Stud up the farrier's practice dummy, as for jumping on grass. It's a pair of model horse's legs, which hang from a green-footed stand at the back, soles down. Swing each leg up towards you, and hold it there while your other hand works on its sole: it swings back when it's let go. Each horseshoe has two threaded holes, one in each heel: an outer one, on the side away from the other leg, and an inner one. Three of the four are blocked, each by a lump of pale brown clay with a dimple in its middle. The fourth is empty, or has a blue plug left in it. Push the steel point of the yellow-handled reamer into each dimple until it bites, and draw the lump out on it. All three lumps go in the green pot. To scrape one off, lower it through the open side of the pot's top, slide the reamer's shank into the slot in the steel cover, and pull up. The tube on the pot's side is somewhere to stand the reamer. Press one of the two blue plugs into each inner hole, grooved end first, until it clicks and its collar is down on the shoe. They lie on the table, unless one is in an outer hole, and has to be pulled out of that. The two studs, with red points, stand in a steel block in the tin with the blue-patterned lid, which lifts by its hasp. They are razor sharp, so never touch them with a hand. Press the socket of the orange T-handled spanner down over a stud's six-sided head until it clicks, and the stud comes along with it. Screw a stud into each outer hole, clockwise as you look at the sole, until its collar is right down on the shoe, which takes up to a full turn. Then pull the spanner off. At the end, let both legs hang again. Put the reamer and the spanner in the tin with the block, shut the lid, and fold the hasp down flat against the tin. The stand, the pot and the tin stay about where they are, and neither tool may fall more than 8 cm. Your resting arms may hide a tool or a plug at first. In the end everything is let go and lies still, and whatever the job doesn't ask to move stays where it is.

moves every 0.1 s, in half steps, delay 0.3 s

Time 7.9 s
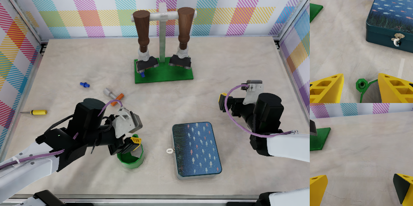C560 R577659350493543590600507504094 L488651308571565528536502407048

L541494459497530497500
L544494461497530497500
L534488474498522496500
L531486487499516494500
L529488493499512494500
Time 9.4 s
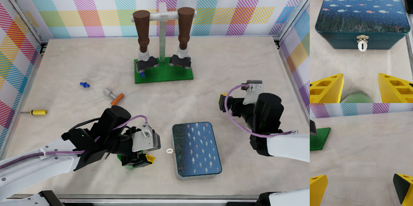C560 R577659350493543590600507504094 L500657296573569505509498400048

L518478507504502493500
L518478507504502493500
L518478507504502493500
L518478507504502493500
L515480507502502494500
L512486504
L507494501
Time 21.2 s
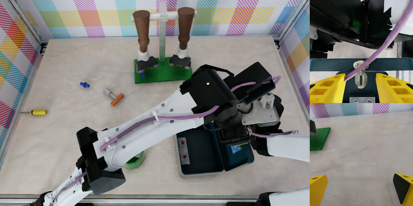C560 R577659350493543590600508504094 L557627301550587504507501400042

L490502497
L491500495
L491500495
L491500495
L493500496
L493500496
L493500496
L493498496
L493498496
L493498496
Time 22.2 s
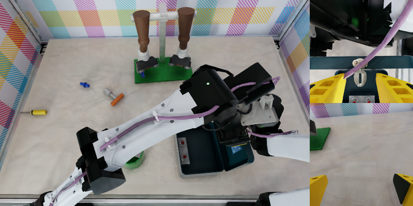C560 R577659350493543590600508504094 L557627300549587504507500400042

L493498496
L493498496
L478474498
L464450496
L455450515497490503505
L446476531495480509505
L440520554490466518500
L438546576489454522500
L452542564490462518500
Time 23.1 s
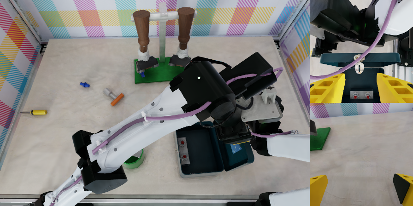C560 R577659350493543590600508504094 L554618300552585506508502400045

L452544564492458516500
L453530567496456512500
L462514556498464506500
L457490568503458500500
L453488573506454499500
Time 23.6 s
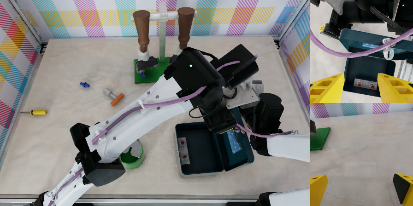C560 R577659350493543590600508504094 L545626310539592510529498404047

L459486557504462498500
L451484560506458499500
L444480565506454499500
L454472556508462496500
L445478561507458498500
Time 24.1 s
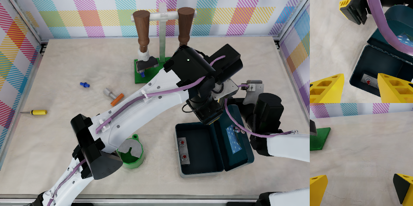C560 R577659350493543590600508504094 L538634320528595515550499414047

L437486562507454501500
L447482549508462499500
L439482556508458499500
L433480559510454500500
L444476550510462498500
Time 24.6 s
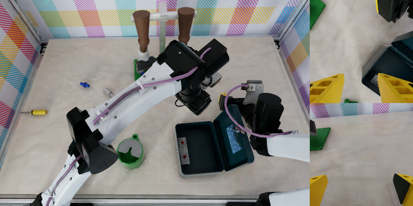C560 R577659350493543590600508504094 L529637329519596521569502428047

L436480553510458500500
L429484553512454502500
L439480543510462500500
L429482545512458502500
L423482550514454501500
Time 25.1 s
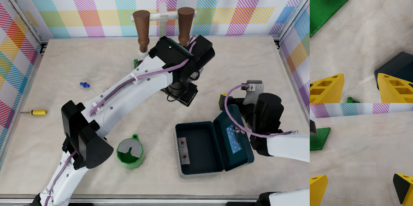C560 R577659350493543590600508504094 L520641337510596525583506445047

L433480541513460500500
L426480543514456501500
L421480544516454503500
L432478535514462501500
L427478536516460503500
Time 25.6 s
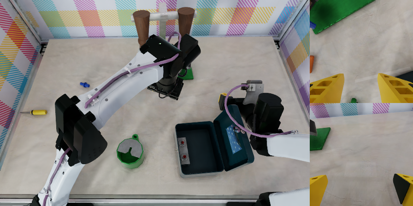C560 R577659350493543590600508504094 L509645344499596528593511466047

L428478534516460503500
L426480530515462504500
L441474524514470501500
L447472521513474503500
L450470516514476501500
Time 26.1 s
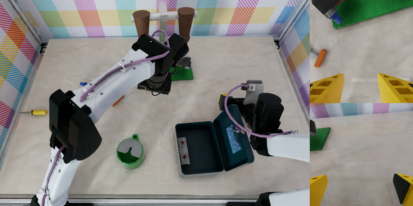C560 R577659350493543590600508504094 L498648349489595529598516487047

L450472516512478502500
L450472514512478502500
L455472515512480502500
L457472511512482502500
L458472510512484502500
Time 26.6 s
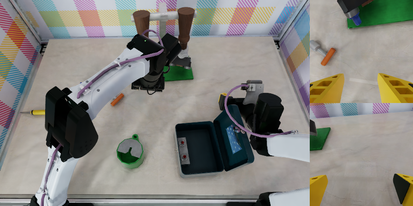C560 R577659350493543590600508504094 L492649352483594530598518500047

L457470511512484502500
L460470511512486502500
L466468511512488502500
L471468507509490502500
L475468505509492502500
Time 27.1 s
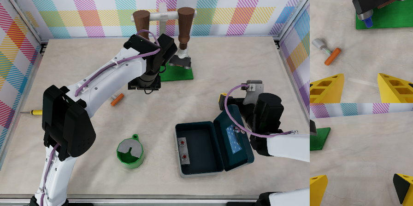C560 R577659350493543590600508504094 L488650353480593530598519508047

L475468505507494501500
L475468505507494501500
L476468504507494501500
L476468504507494501500
L476468504507494501500
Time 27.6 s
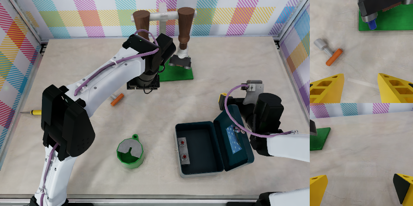C560 R577659350493543590600508504094 L488650354479593531598519510047

L475468505507494501500
L475468505507494501500
L477470502507494501500
L482476500506496502500
L482478500506496502500
L483480499
L484480500
L484480500
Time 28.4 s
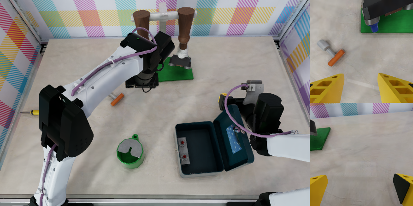C560 R577659350493543590600508504094 L487648354479592532598518511047

L484480500
L484480500
L484482500
L484480500
L484480500
L484480500
L484482500
L484480500
L487482500
L460494508505482504500
L430504513508468506500
L430504513506468508500
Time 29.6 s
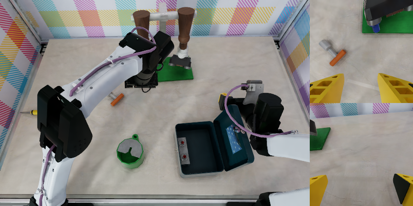C560 R577659350493543590600508504094 L486647354478592533598519512047

L420504515511464509500
L419502514514460509500
L432502507512466507500
L426500509514462509500
L418500508518460510500
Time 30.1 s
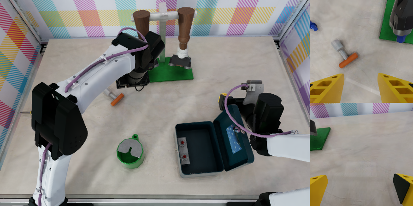C560 R577659350493543590600508504094 L476650356470590530594522528047

L431496506515466510500
L422498504517464511500
L417498504520460511500
L428500500515466510500
L420498499517464511500
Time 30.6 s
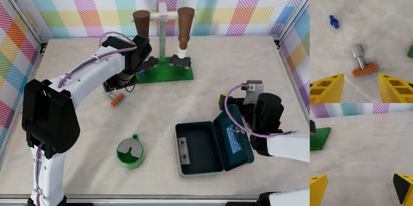C560 R577659350493543590600508504094 L462653357459587527584524549047

L416496496518462512500
L429496491515468513500
L422496491517466514500
L416496488520462516500
L428496487517468514500
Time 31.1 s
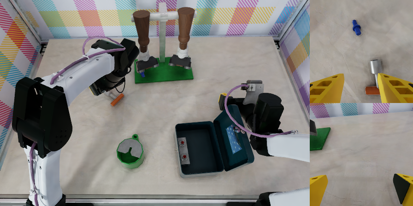C560 R577659350493543590600508504094 L449655356448582523569524568047

L420494484519466515500
L417494479520464516500
L428492480519470515500
L422492478519466518500
L418492474520464519500
